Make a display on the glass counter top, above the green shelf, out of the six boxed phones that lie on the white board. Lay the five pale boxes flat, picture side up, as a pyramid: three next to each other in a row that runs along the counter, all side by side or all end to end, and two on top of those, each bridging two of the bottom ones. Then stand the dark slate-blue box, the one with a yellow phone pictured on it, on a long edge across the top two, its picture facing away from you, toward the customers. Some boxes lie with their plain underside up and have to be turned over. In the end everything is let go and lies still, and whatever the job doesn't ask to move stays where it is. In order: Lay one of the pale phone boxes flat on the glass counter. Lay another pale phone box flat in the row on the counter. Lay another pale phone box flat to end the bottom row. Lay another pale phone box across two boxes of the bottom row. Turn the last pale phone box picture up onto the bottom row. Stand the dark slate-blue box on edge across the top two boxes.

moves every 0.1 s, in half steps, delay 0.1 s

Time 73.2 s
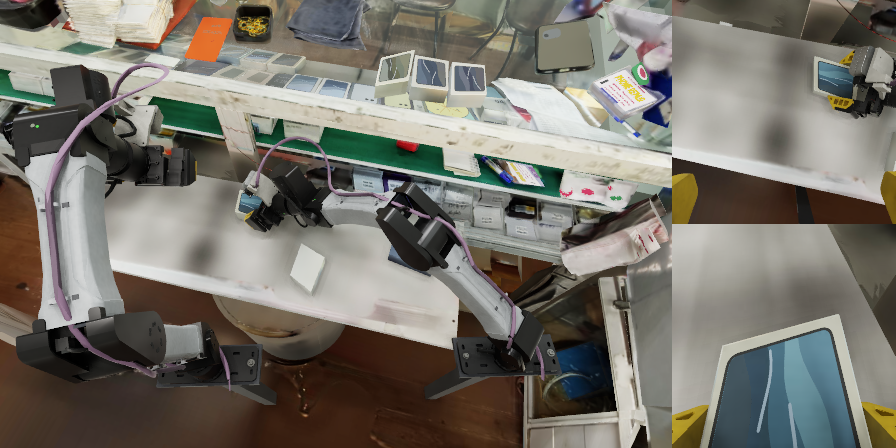C561 R444706380422555528534501594067 L419636353499588547600501501094

R519338485513528515490
R512342491515524519490
R494344504517516525490
R485358521518512529490
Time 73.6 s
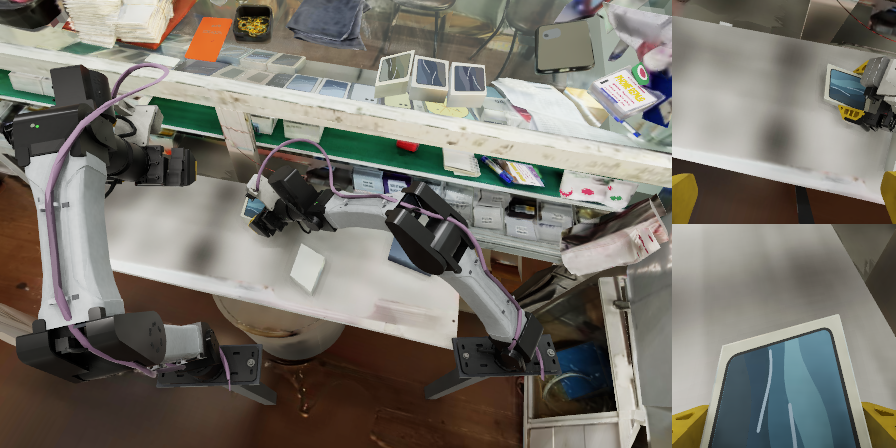C561 R448702375427561533541500591067 L419636353499588547600501501094

R501356512517518525490
R516344491519528523490
R514344495519526525490
R498344500520518529490
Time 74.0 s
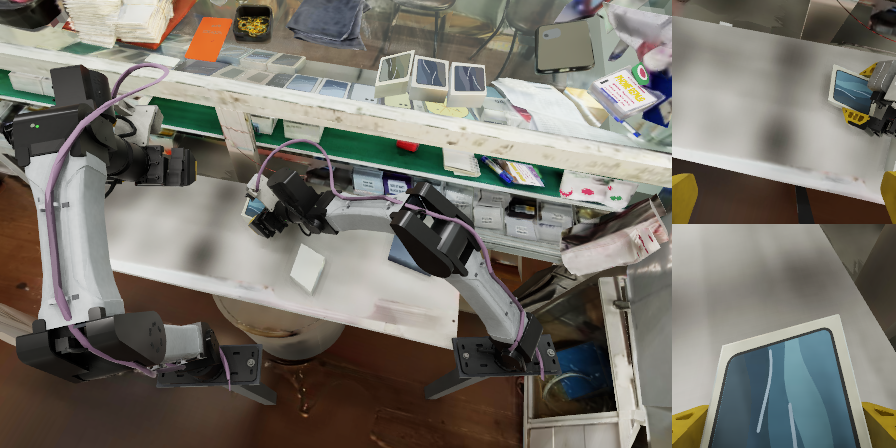C561 R452699372432562539548497588067 L419636353499588547600501501094

R485356515520512531490
R504358504520520527490
R519350485519528525490
R520350491519526525490
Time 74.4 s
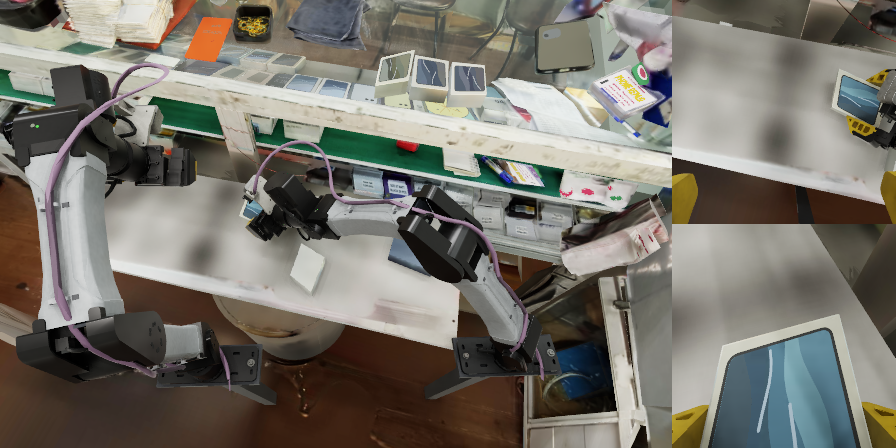C561 R452696369433561542550496586067 L419636353499588547600501501094

R500348498520518529490
R491360515518514531490
R510360507518522527490 L502496494500498508500
R526348495519530525490 L503492486503494514500
